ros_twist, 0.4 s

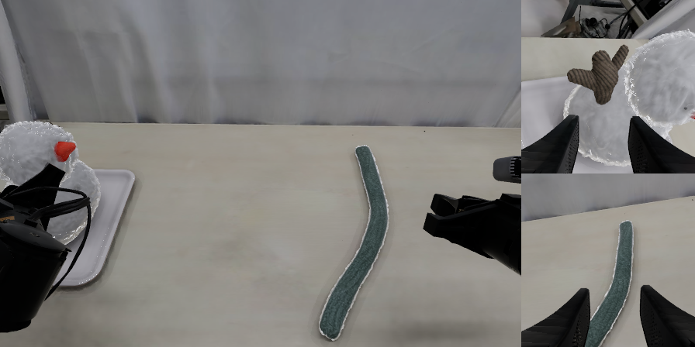R 327 -263 171, 90 14 -42, 8 -98 -15, 33. L 303 306 149, 66 57 -48, 75 -45 49, 34. Camera 5 -2 498, 75 -2 -66, 1 -100 3

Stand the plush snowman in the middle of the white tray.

right_twist: {linear: {x: 0.000, y: -0.001, z: 0.000}, angular: {x: -0.01, y: 0.00, z: 0.00}}
right_gripper: {position: 0.034}
left_twist: {linear: {x: 0.001, y: -0.001, z: -0.001}, angular: {x: -0.01, y: 0.00, z: 0.00}}
left_gripper: {position: 0.034}
